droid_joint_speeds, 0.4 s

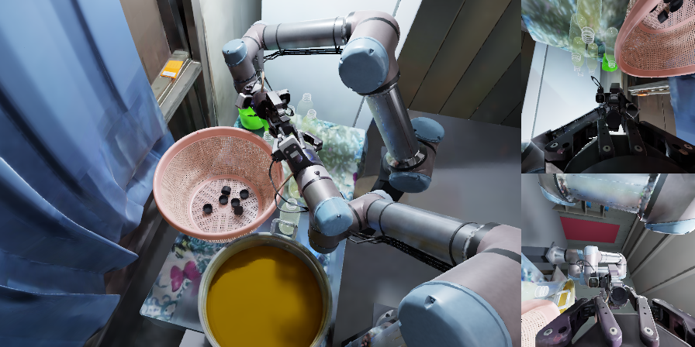R joints 79 -55 76 -1 -51 -103, 433 -84 363, -59 77 25, 13 -21 97, 50. L joints 40 -87 135 -218 -99 2, 426 -73 367, 49 -86 -16, 87 50 0, 32. Camera 356 505 1036, 13 -53 -84, -97 -24 0

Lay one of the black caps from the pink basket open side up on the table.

[0.00, 0.00, 0.00, 0.01, 0.00, 0.00, 1.00, 0.00, 0.00, 0.00, 0.01, 0.00, 0.00, 1.00]
